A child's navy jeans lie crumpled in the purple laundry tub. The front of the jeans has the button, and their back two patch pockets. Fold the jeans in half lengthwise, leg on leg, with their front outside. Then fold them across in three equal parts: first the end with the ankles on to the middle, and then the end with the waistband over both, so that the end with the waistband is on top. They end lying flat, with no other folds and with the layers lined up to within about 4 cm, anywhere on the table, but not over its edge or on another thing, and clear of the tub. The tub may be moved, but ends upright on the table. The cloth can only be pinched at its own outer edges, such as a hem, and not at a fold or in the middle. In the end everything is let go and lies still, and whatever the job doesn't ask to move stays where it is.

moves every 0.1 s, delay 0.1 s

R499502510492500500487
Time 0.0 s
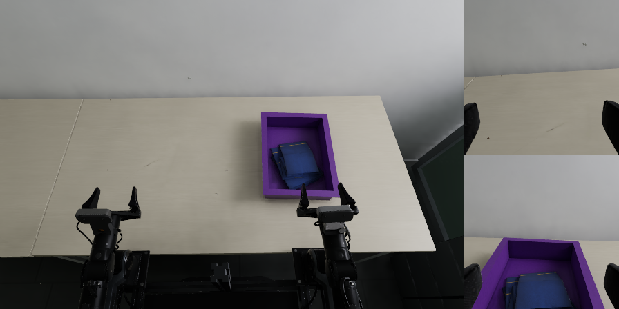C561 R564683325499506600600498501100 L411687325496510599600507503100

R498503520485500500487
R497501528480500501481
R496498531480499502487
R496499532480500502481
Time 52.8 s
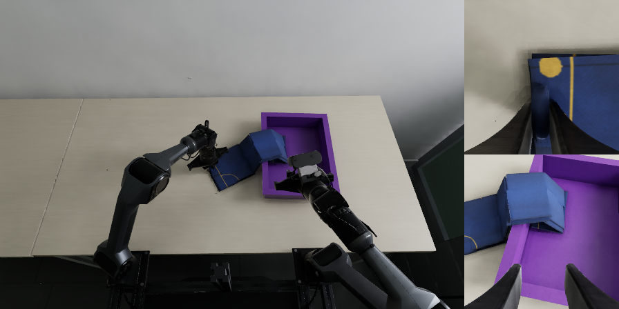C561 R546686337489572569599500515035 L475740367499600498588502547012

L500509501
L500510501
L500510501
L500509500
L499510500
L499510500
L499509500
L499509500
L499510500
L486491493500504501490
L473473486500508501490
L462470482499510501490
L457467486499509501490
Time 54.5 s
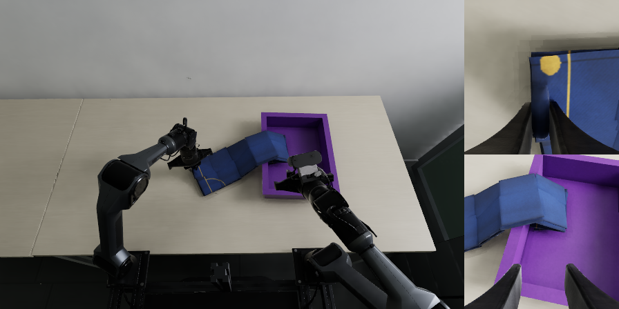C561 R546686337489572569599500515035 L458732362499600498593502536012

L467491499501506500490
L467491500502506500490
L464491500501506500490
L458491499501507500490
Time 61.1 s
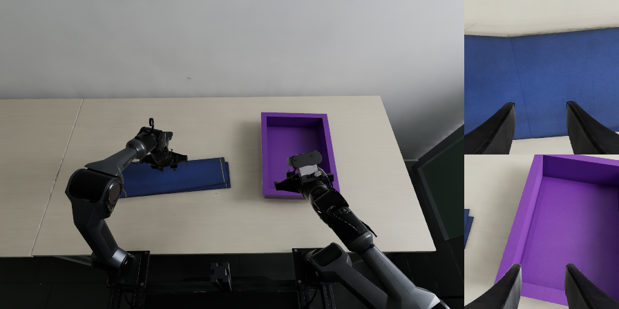C561 R546686337489572569599500515035 L440726361500600505600500501041

L531497500
L531498499
L535497499501500501500
L541497499
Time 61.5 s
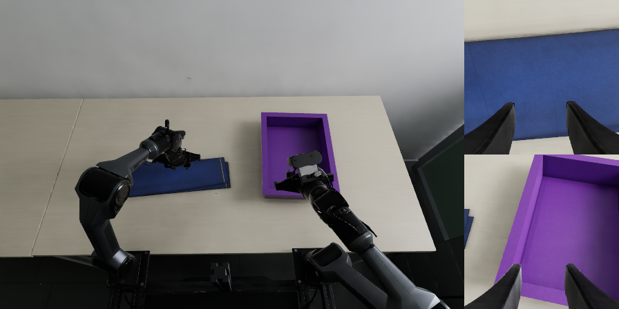C561 R546686337489572569599500515035 L451726362501600507600499501041

L530497498
L530498498501500501500
L534497498
L541497498502500501500
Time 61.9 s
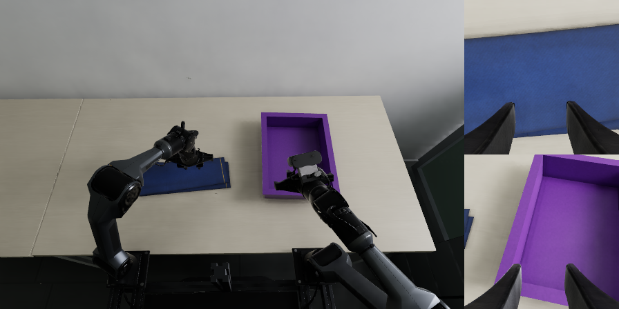C561 R546686337489572569599500515035 L462725362501600508600499501041

L531497497
L531497497
L534497498502500501500
L537497499
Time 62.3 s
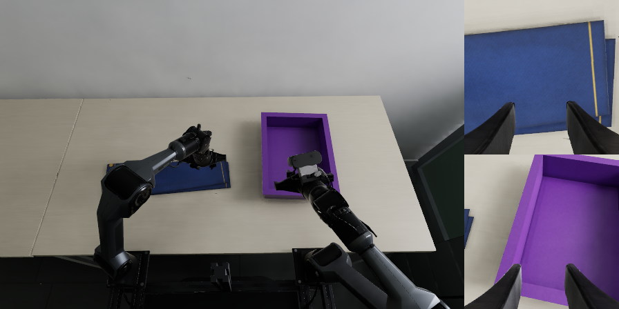C561 R546686337489572569599500515035 L474725361500600509600499501041

L530497497
L525497497
L521497498
L520497498501499501500
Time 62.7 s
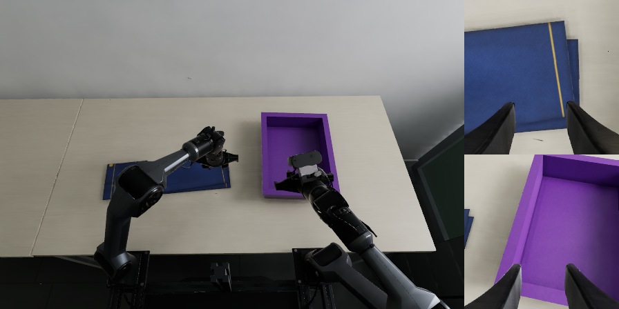C561 R546686337489572569599500515035 L483725361500599510600499500041

L518497497
L515497497
L512497498501500501500
L510498498
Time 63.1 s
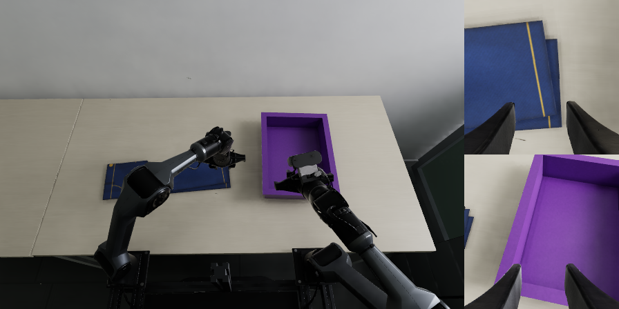C561 R546686337489572569599500515035 L490725361500599511600500501041

L510498498
L510497498
L510497498
L507497498
